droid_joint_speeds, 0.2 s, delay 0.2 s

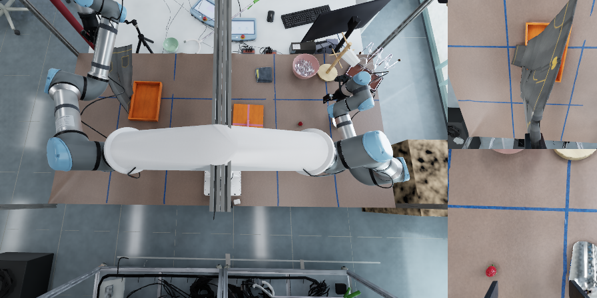R joints 84 -95 106 -90 139 8, 465 -706 227, 2 9 -100, 5 -99 -9, 87. L joints -97 -149 -64 -19 -123 30, 629 663 548, -46 6 -88, -2 -100 -6, 12. Camera -175 -30 1576, 23 1 -97, 1 -100 -1

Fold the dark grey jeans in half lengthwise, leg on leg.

[0.00, 0.00, 0.00, 0.00, 0.00, 0.00, 0.00, 0.28, 0.29, -0.53, -0.07, -0.22, -0.37, 1.00]
